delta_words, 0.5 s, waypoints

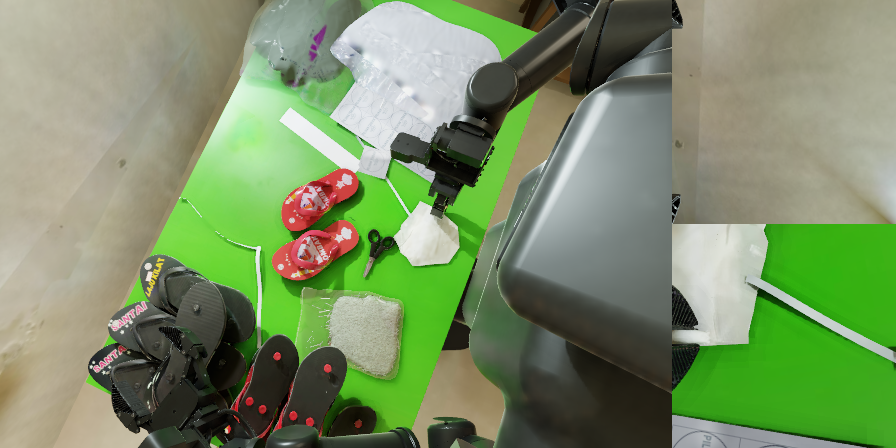R 243 786 151, 12 95 -27, 52 18 84, 9. L -335 601 -125, -76 25 60, 61 -2 79, 105. Camera 810, 0 99 15, 100 0 0

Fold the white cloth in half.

R right 11 up 50 near 20 tipaway 7 cw 1 tipright 9 close 9
